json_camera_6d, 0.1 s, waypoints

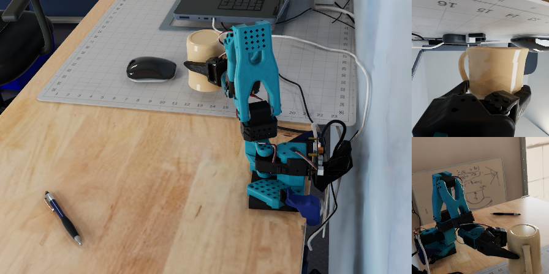R 21 -156 999, -20 -50 84, -97 19 -12, 73. Camera 596, -7 -77 -63
{"arm": {"position": [0.021, -0.156, 0.999], "rotation": [0.106, 0.842, 0.529, -0.974, 0.195, -0.116], "gripper": 0.073}}

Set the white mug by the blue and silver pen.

{"arm": {"position": [0.001, -0.141, 0.962], "rotation": [0.120, 0.844, 0.522, -0.949, 0.251, -0.188], "gripper": 0.032}}
